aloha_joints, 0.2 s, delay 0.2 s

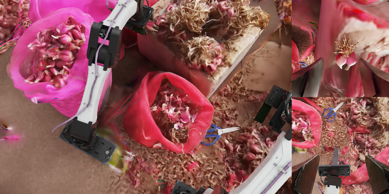R joints -12 85 109 -87 -4 -9, 272 -278 618, 47 -2 -88, -2 -100 1, 87. L joints 9 151 130 -54 1 -86, 559 282 292, 25 2 -97, 96 8 25, 64. Camera -68 -54 1385, 29 16 -94, 48 -88 0
[0.163, 2.638, 2.269, -0.950, 0.022, -1.496, 0.73, -0.205, 1.480, 1.907, -1.514, -0.078, -0.164, 1.00]

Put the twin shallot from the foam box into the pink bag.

[0.163, 2.653, 2.271, -0.901, 0.026, -1.480, 0.75, -0.205, 1.480, 1.907, -1.514, -0.078, -0.164, 1.00]
